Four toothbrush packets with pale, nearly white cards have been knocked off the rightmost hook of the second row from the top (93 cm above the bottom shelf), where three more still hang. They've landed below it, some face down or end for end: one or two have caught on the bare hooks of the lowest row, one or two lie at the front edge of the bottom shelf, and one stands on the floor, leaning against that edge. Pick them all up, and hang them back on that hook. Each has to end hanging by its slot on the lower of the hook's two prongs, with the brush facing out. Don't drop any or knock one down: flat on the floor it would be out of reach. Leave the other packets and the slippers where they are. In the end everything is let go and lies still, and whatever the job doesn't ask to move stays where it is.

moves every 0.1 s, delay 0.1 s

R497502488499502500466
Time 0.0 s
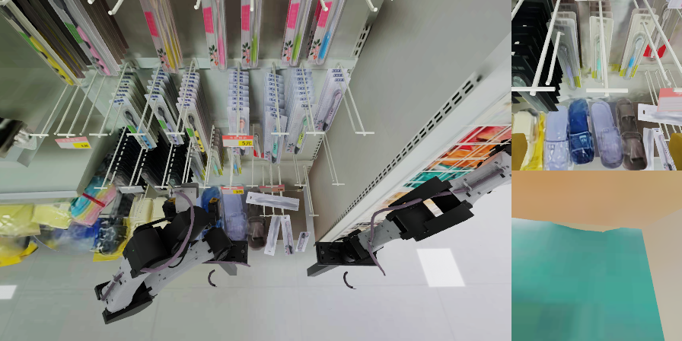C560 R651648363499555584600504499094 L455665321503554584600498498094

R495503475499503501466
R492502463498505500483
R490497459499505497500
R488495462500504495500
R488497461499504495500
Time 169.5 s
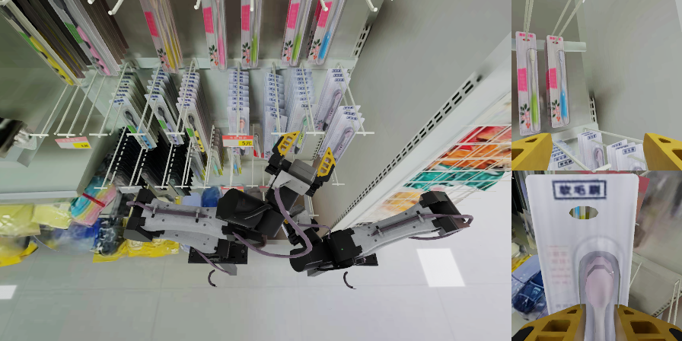C560 R526686319454533583585487552018 L528591322549452573586513451059

R511458513511507504490
R514456514511508503490
R517450516511508504490
R513459514509507504490
R516459513509508503490
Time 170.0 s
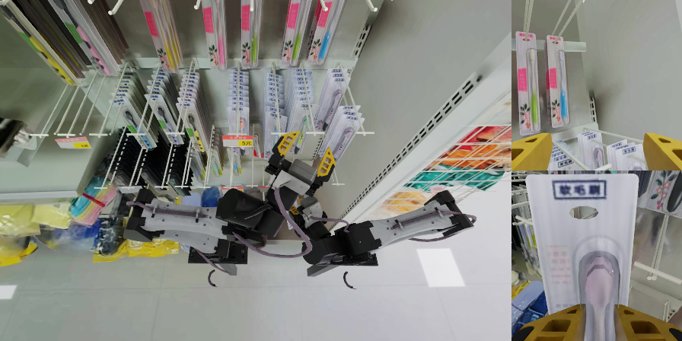C560 R530670322455521586587492548018 L528591322549452573586513451059

R517459513509508502490
R521451514508509504490
R518460512507508502490
R519461512507508502490
R522461513507509501490
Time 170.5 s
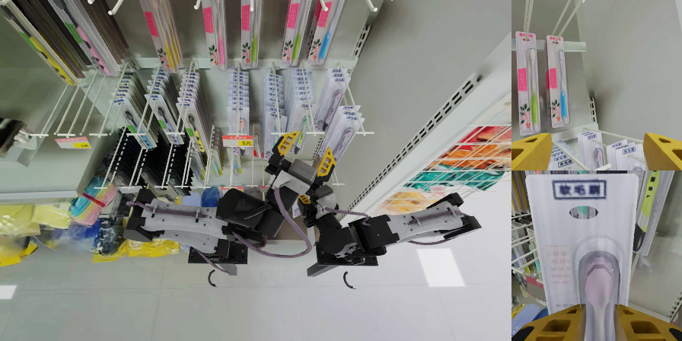C560 R535657326458513590590494543017 L528591322549452573586513451059

R526455515507510503490
R521464512506509501490
R524467512505509500490
R527466513505510500490
R528464514505510503490
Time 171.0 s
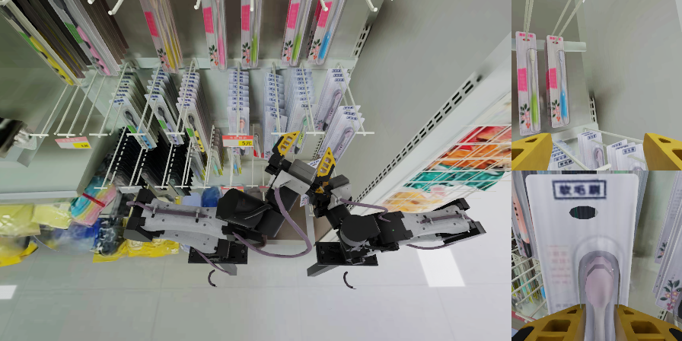C560 R542645330464505593593497536017 L528591322549452573586513451059

R530465514505512502490
R530470514505512499490
R522478510504509498490
R521481510504509498490
R520483509503509499490
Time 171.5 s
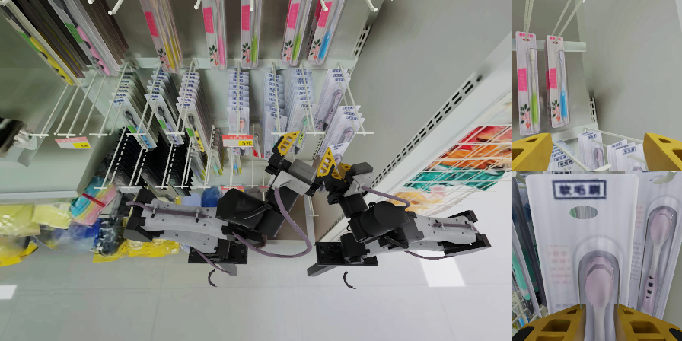C560 R552634334476498597597502524017 L528591322549452573586513451059

R516487507503508499490
R515489506502505499490
R515493506502504498490
R514494506501503499490
R509492504
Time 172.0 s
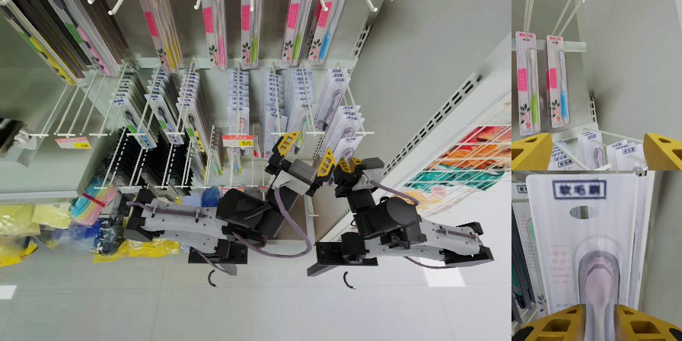C560 R560631338487495599599500513017 L528591322549452573586513451059

R507492503
R507491503501499503490
R508492504501499504490
R507492503500499504490
R504492503500498504490
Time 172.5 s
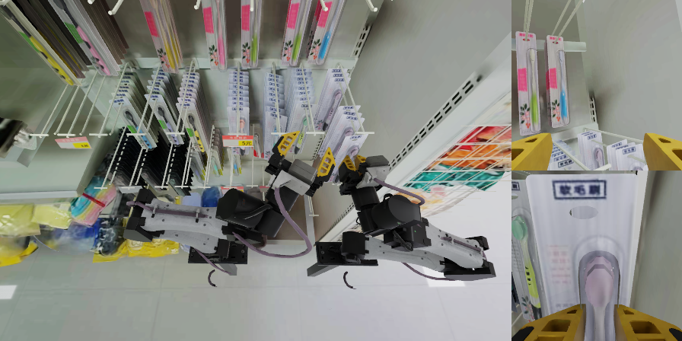C560 R563632339489495599599497511017 L528591322549452573586513451059

R501490504501498505490
R500491503501498504490
R499492501500497504490
R499493500500498503490
R500493500500499503490
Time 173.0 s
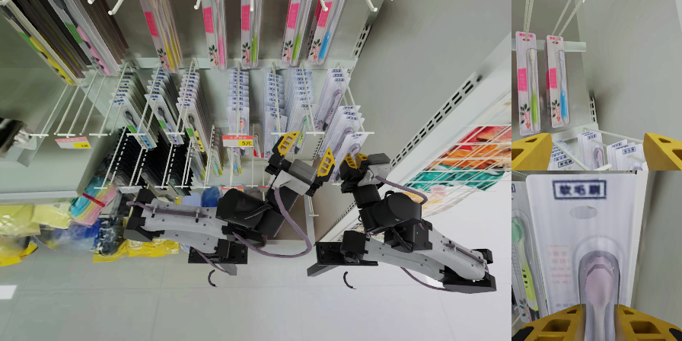C560 R563631340487495599599498513017 L528591322549452573586513451059

R501493500
R501493500500500503490
R501495501
R500498501
hold
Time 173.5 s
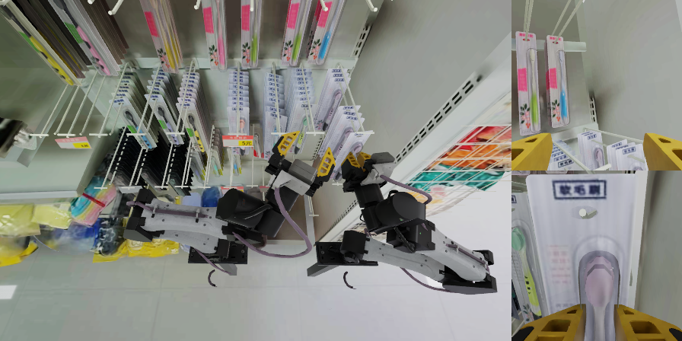C560 R564629340487494599599502513017 L528591322549452573586513451059

R498501501
R498501501
hold
hold
hold
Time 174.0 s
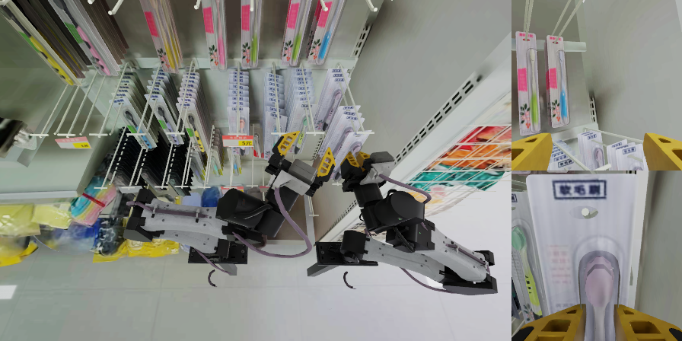C560 R563629340487494599599501513017 L528591322549452573586513451059

hold
R500501502500501499490
R500503504499503497490
R500503506498504496490
R500502507498505496490
R501500507499505497490
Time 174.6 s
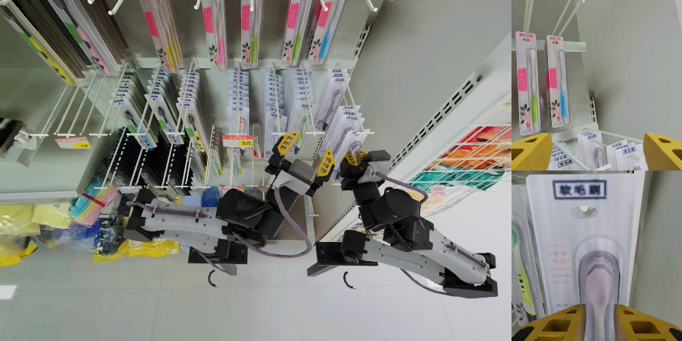C560 R564630342490496599600498510017 L528591322549452573586513451059

R501499506499505498490
R501499506499505498490
R501499505499505498490
R503499503500504499490
R503499501
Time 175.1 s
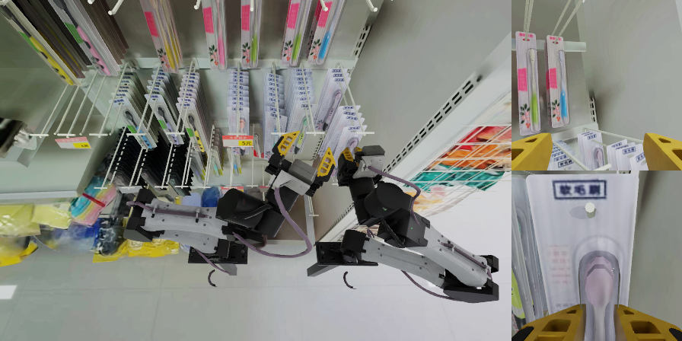C560 R563630344495499600600494505017 L528591322549452573586513451059

R504499501
R503499500
R503499500
hold
hold
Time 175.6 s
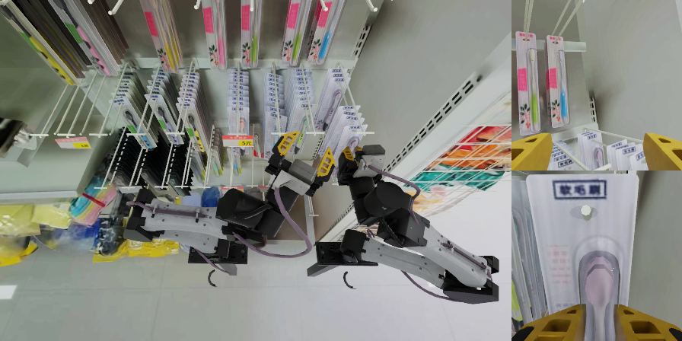C560 R564630344497498600600494503017 L528591322549452573586513451059

hold
hold
hold
hold
hold
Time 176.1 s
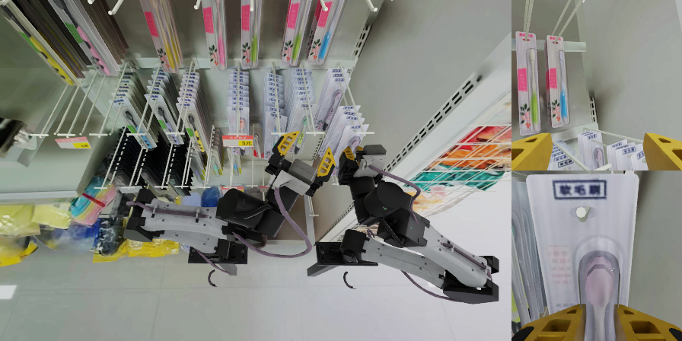C560 R564630344498498600600494502017 L528591322549452573586513451059

R499501501500498501490
R498501502501495503490
R497502503502493505490
R494502502502490506490
R491504504502490505490
R490504506503491505490
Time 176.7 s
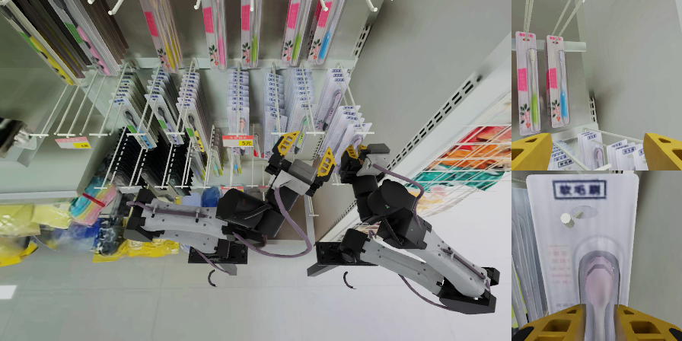C560 R565629346496496600600497504017 L528591322549452573586513451059

R490505507503494503490
R491506507502496502490
R492506508501498501490
R493506508
R493506509500500499490
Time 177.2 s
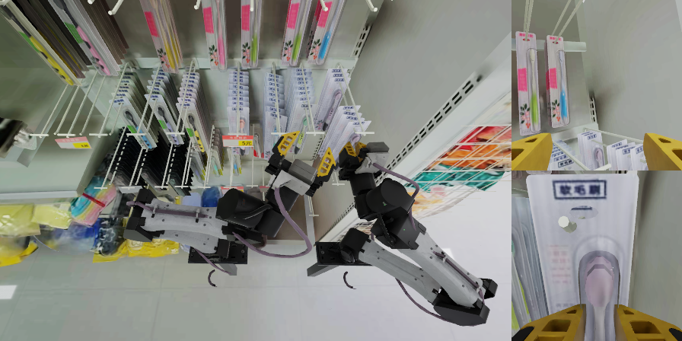C560 R564629348494491599600501506017 L528591322549452573586513451059

R494506506499499499534
R495506504499499499534
R496505502499498499521
R496505502
R496506502
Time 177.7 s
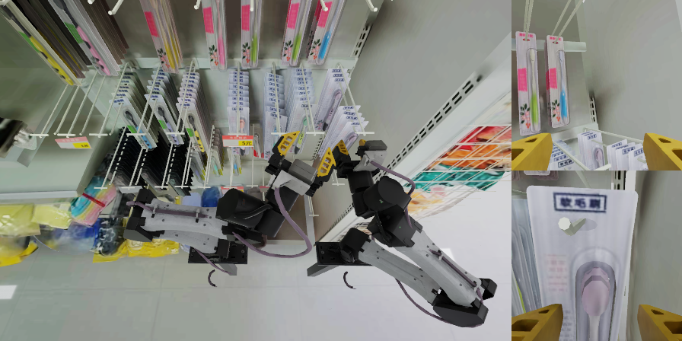C560 R564629350495490599600502505049 L528591322549452573586513451059

R496506502
R496506502
R497505502
R498504501
R498503501
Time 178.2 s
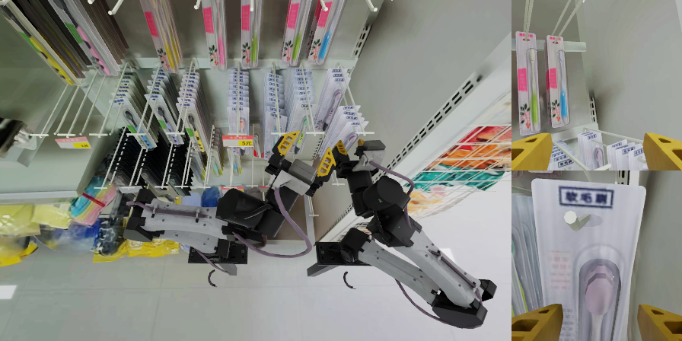C560 R563630350494491599600501507049 L528591322549452573586513451059

R499503501
R499502500
hold
hold
hold
R498501492500497500521
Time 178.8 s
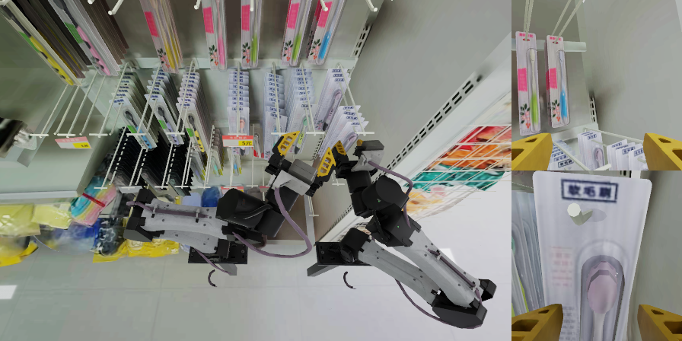C560 R563630350493491599600500507049 L528591322549452573586513451059

R494502484501493500521
R492501477502489501510
R495499476503489502500
R498499480503491501500
R501499487502495500500
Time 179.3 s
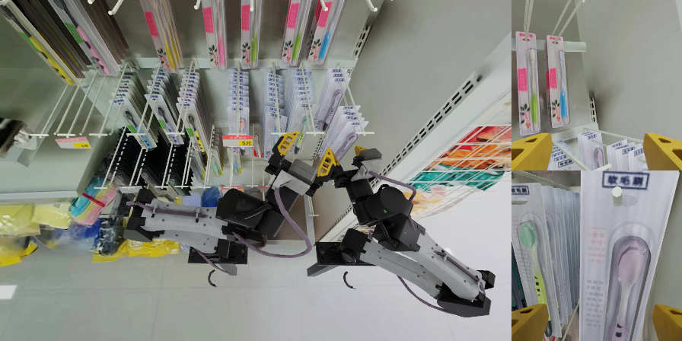C560 R558632344479491597598501521070 L528591322549452573586513451059

R501499489502495499500
R500499490502495499500
R500498489503494500500
R500498489503494500500
R499499489503493499500
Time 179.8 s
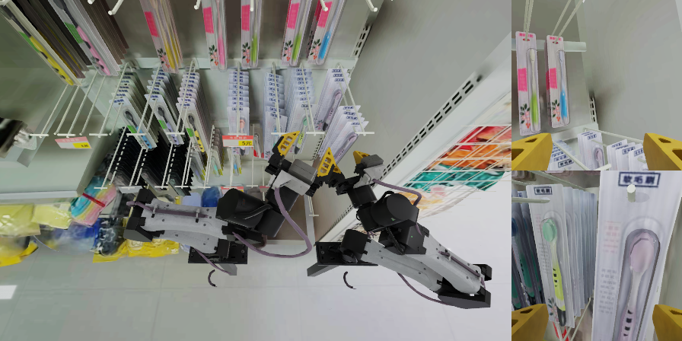C560 R557633340472490595596501529070 L528591322549452573586513451059

R499499489503493499500
R499498490503493500500
R499498492502495500500
R499497495502496500500
R500497496502498499500
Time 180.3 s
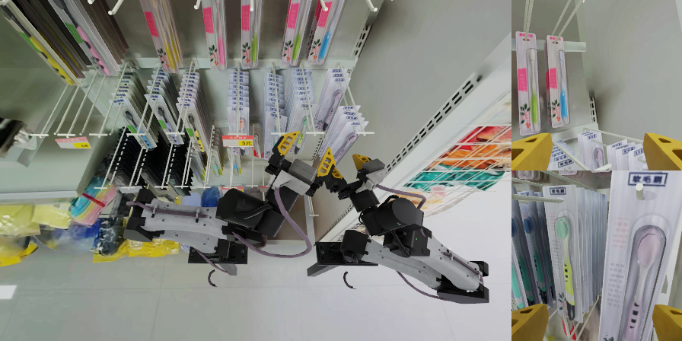C560 R556633337465489593594500535070 L528591322549452573586513451059

R502497497
R502497498
R502498498
R501498499
hold
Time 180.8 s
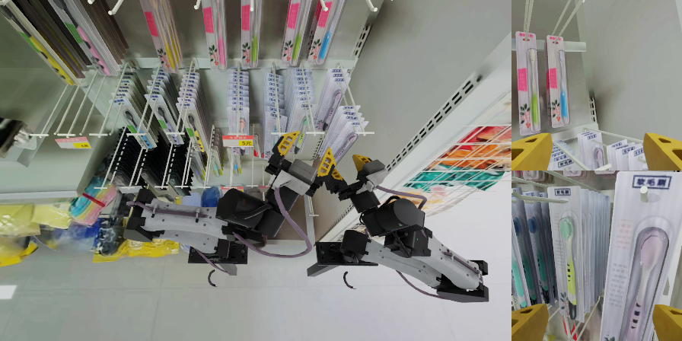C560 R556633337464488593593499536070 L528591322549452573586513451059

hold
hold
hold
hold
hold
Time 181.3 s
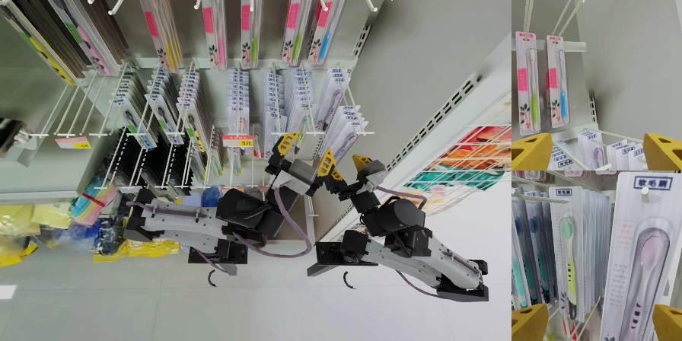C560 R556633336464488592593498536070 L528591322549452573586513451059

hold
hold
hold
hold
hold
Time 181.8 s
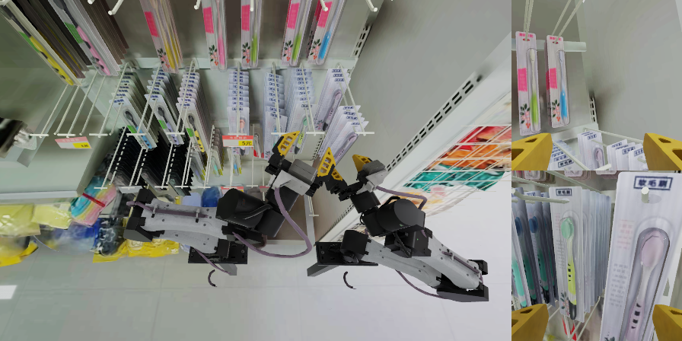C560 R556633336464488592593498536070 L528591322549452573586513451059

hold
hold
hold
hold
hold
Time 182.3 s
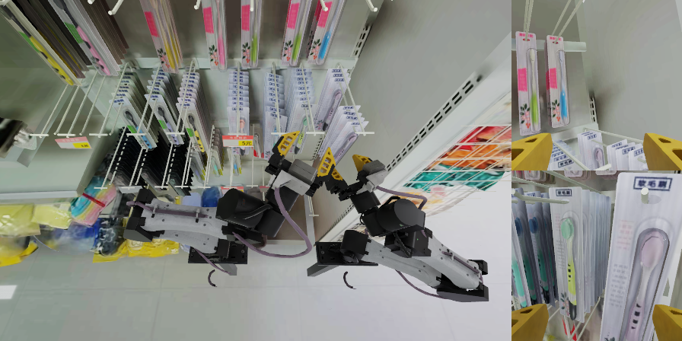C560 R556633336464488592593499536070 L528591322549452573586513451059

done
